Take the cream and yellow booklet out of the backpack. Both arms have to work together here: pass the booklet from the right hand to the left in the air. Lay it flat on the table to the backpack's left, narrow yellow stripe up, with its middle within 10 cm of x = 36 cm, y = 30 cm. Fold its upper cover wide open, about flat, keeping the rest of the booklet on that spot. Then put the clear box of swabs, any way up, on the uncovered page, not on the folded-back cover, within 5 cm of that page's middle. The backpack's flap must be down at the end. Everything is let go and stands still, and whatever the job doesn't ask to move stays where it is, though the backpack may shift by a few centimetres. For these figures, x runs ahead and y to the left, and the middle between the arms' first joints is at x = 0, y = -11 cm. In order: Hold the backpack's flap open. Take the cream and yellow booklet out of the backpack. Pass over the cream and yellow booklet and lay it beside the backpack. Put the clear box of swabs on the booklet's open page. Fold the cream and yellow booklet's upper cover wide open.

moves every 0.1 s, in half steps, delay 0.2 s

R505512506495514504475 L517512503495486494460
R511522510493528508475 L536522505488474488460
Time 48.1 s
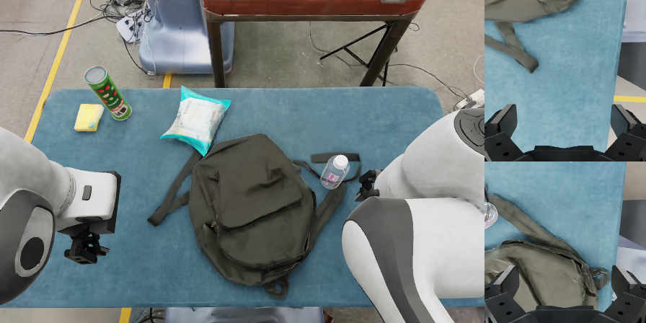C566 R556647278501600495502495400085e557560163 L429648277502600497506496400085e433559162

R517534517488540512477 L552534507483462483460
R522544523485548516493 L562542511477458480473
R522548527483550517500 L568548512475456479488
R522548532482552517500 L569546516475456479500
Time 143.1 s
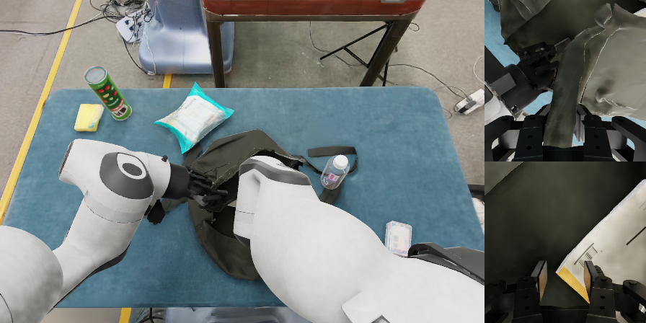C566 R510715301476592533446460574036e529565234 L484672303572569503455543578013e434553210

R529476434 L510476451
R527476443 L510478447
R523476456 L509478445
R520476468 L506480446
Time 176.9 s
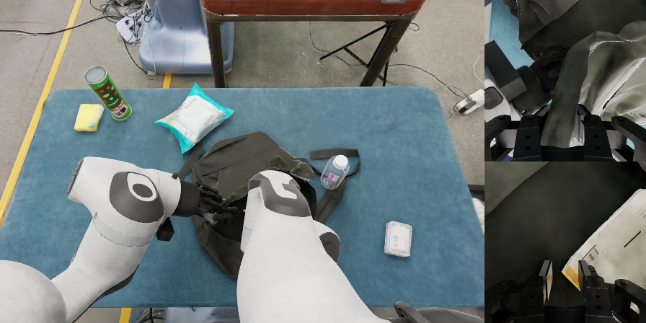C566 R510713296471588538448452571026e522564223 L490672293573568501458544579012e434552204

R508504498 L482492513
R506506495 L483494510
R504506494 L486494509
R503506492 L490498502
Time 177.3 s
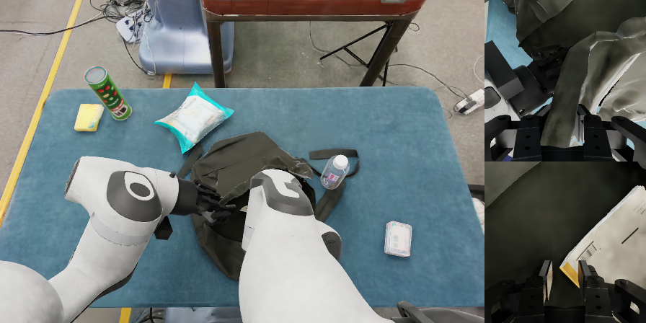C566 R510713297471587539449451571026e522564223 L489671294573568503457543579012e434552203

R503506492 L495500498
R504506494 L500504496
R504506494 L499504494
R503506496 L501504493
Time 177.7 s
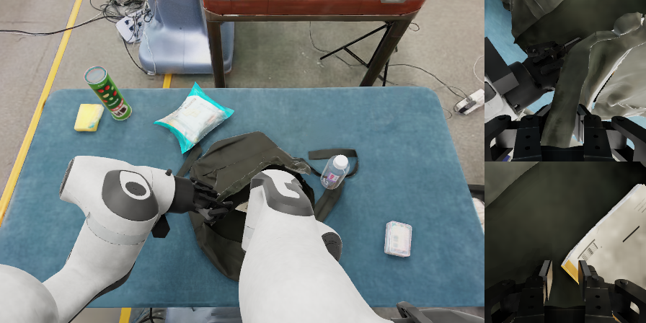C566 R510713297471587539449451571026e522564223 L487670296573568505455542579012e434552202

R501504497 L500504496
L500502496
hold
hold
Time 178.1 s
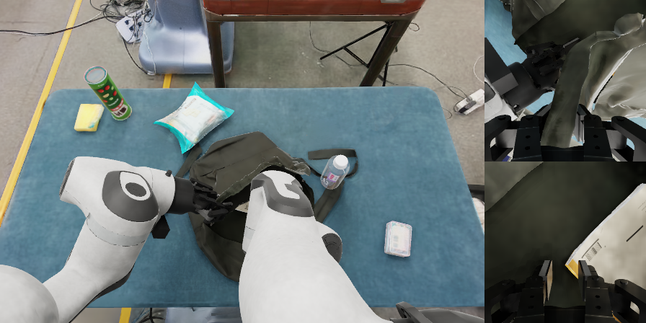C566 R510713296471588539448452571026e522564223 L487671295573568505455542579012e434552202

hold
hold
hold
hold
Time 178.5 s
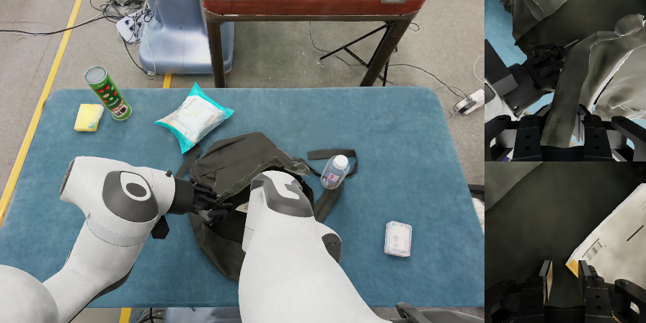C566 R510713296471588539448452571026e522564223 L487671295572569504455542579012e434552202

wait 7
R498500505
R496502506
R493504510
R492506511
R491508513
R491510513
R492510515
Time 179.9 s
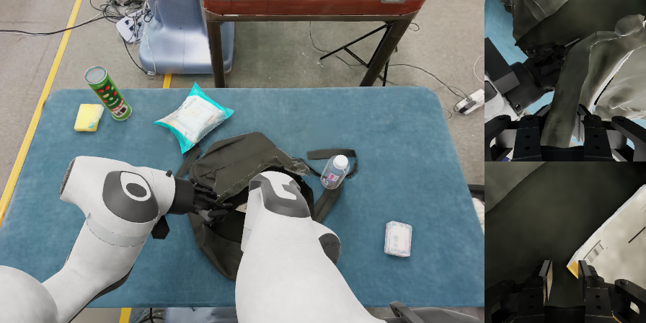C566 R510714296471588538448452570026e521564223 L487671295572569504455542578012e434552202

R492508515
R492506515
R493504514
R493504514
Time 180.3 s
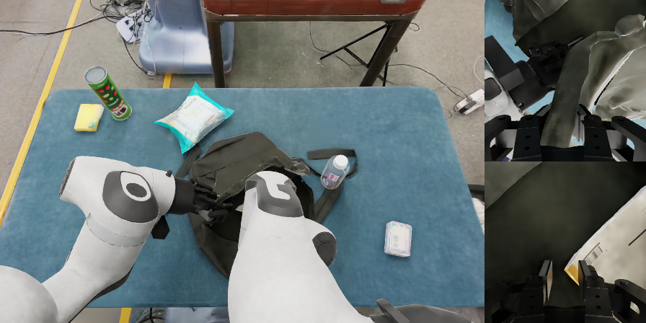C566 R509715297472588538447452570026e519565223 L487671295572569504455542578012e434552202

R493504514
R493504514
R494504516
R494504516
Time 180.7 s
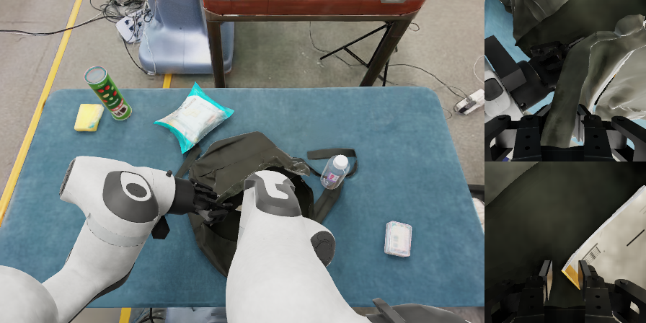C566 R508715298472588539447452570026e519566223 L487671295572569504455542579012e434552202

R494502516
R496502515
R498502514
R501502511
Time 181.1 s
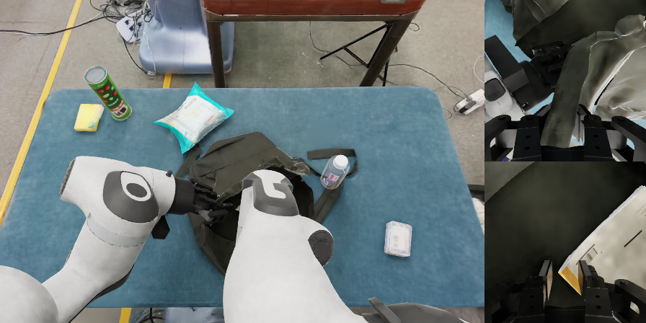C566 R507715298472588539447452570026e518566223 L487671295572569504455542579012e434552202

R501502511
R501502511
R501502511
R501502511
R502502508
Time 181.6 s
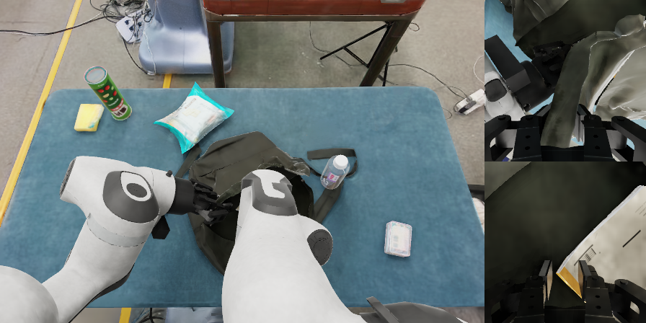C566 R507715299472588539448452570026e518566223 L487671295572569504455542579012e434552202

R502502508
R502502508
R502502508
R502502508
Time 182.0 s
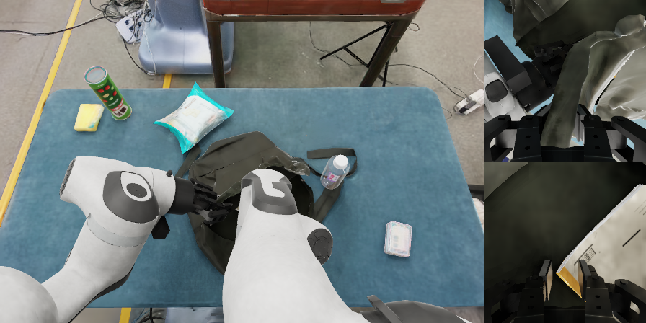C566 R507715299472588539448452571026e518566224 L487671295572569504455542579012e434552202

R501502506
R501502506
R501502506
R501502506
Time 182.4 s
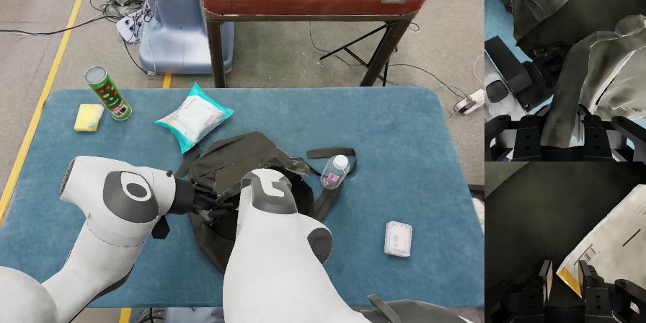C566 R507715299471588538448452571026e518566224 L487671295572569504455542579012e434552202

R501502506
R503502505
R503502505
R502502504
R502502504
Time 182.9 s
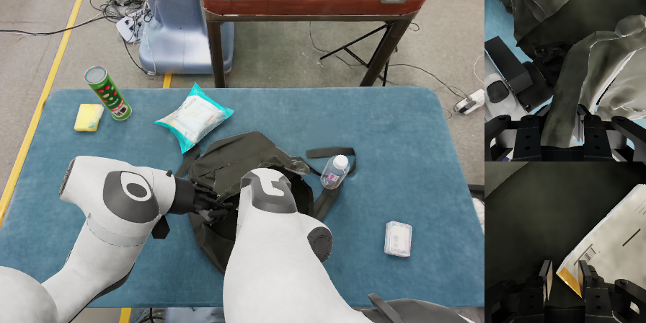C566 R507715299471588538448452571026e518566224 L487671295572569504455542579012e434552202

R502502504
R502502504
R504502503
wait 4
R504502503
R502502504
R503502505
R503500507
R503500507
R503500507
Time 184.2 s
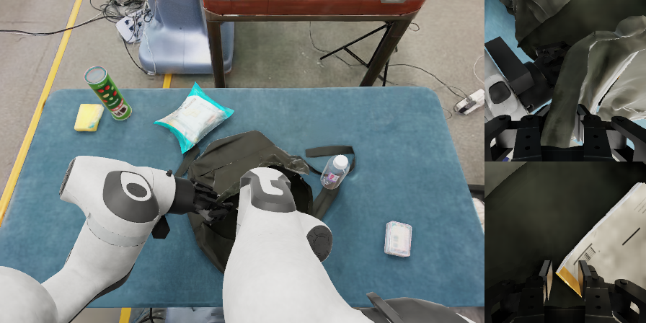C566 R507715300471588538448452571026e518566224 L487671295572569505455542579012e434552202

R502500510
R503500512
R503500512
R502500510
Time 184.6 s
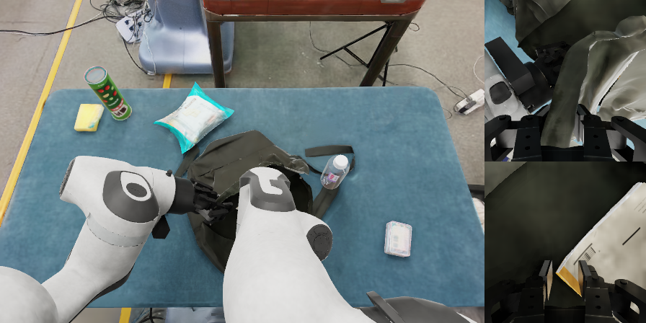C566 R507715300471588538448452571026e518566224 L487671295572569505455542578012e434552202

R502500510
R504498509
R504498509
R504498509
R504498509
R504498509
R504498509
R504498509
R504498509
R504498509
R504498509
R505494506
R508490503
R512486501
R514482498499502498500
R515478495 L501502502
R517476494 L500502504
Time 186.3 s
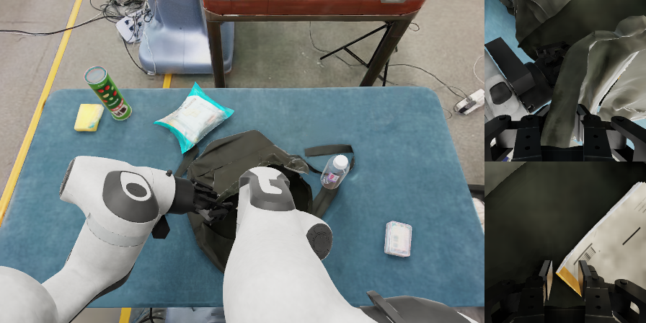C566 R507715300471588538448452571026e518566225 L487671295572569505455542578012e434552202

R514478496 L497502508
R513482499 L497502512
R511484499 L495500513
R511486499 L497500512
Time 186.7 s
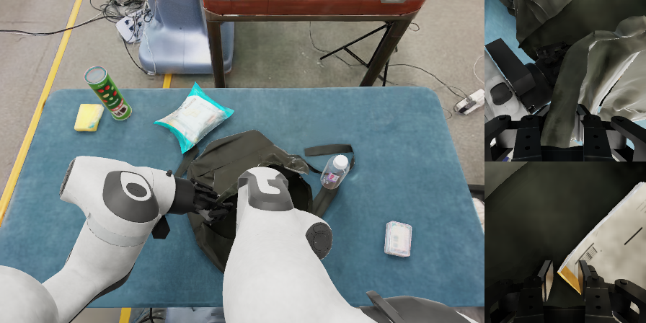C566 R507715300471588537447453571026e518566225 L487671295572569504455543578012e434552202

R510488502 L495500513
R508490503 L495500513
R506494504 L495500513
R507496506 L495500513
R507496506 L495500513
R506496504 L494500511
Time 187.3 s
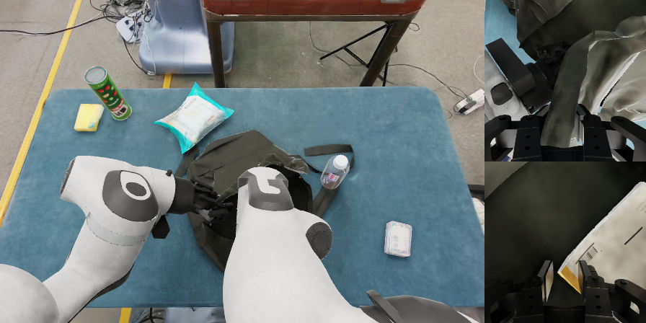C566 R507715300471588537447453571026e518566225 L487671295573568504455543578012e434552203

R506496504 L496500511
R505496502 L495500509
R505496502 L496500506
R504496500 L495502504
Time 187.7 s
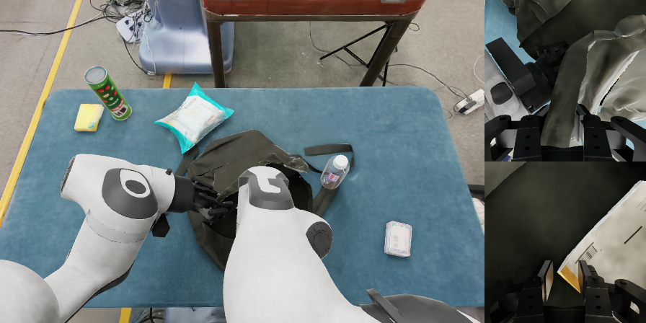C566 R507715301472588537448453571026e518567225 L487671296573568504456543578012e434552203

R504496498 L495502504
R501496497 L496502502
R501496497 L496502502
R500496496 L496502502
R500496496 L496502502
R500496496 L496502502
R500496496 L496502502
R500496496
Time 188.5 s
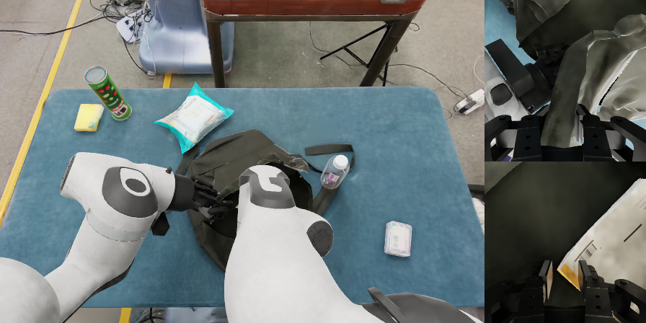C566 R508715301472588538448453572026e518567225 L487671296573568504456543579012e434552204

R498496496
R496498495
R494498496
R494498496
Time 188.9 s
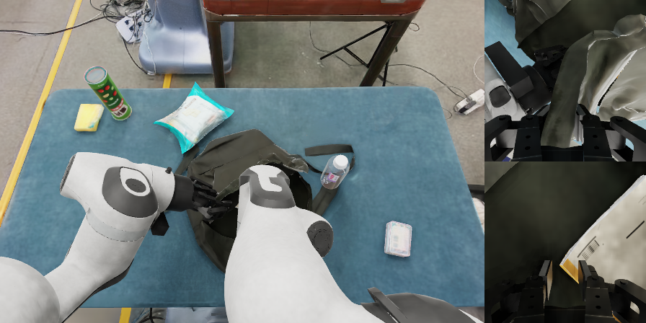C566 R509715301473589538448453572026e518567225 L487671296572569504456542579012e434552204

R494498496
R494498496
R494498496
R493498499
R494498501
R495498504
R496498506
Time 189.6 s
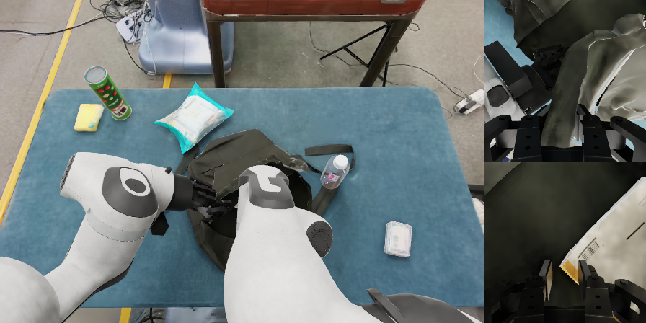C566 R508715301473589538448453572026e518567225 L486671296572569504455542579012e434552204

R497498508
R497498508
R497498508
R497498508
R497498508
R497498508
R497498508
R497498508
R497500508
R499500507
R500500504 L504498498
L504498498
